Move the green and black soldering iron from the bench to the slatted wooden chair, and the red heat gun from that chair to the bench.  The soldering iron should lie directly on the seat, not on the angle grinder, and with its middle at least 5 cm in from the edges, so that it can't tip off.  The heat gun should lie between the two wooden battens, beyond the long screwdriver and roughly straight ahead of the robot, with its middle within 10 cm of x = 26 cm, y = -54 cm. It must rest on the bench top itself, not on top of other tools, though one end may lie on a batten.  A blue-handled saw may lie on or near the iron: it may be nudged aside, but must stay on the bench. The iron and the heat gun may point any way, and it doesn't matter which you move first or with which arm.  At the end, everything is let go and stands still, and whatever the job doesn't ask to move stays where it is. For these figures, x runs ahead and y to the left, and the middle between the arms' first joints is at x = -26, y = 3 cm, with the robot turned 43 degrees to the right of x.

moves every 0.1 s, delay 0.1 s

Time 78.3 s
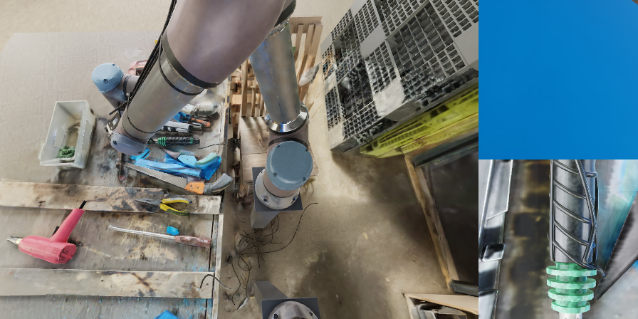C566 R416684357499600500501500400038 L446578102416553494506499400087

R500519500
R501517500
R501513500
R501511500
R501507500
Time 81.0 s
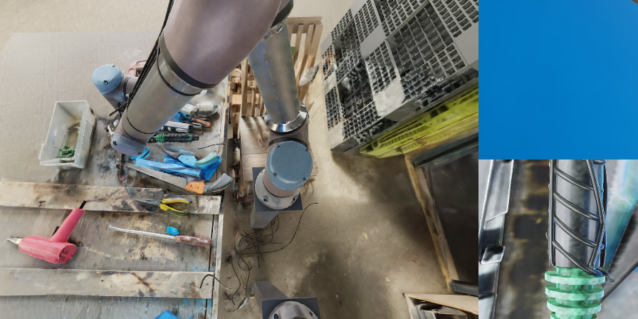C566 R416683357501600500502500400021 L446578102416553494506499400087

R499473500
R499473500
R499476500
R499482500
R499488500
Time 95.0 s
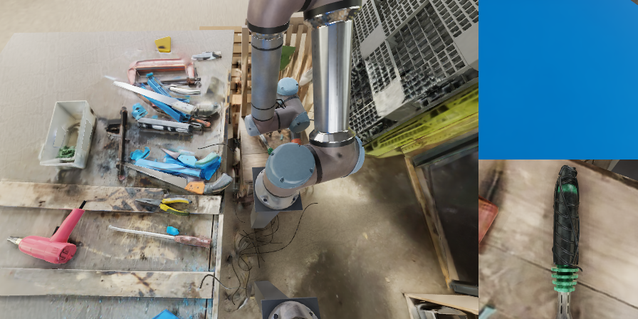C566 R545726388500600500411500455049 L446578102416553494506499400087

done
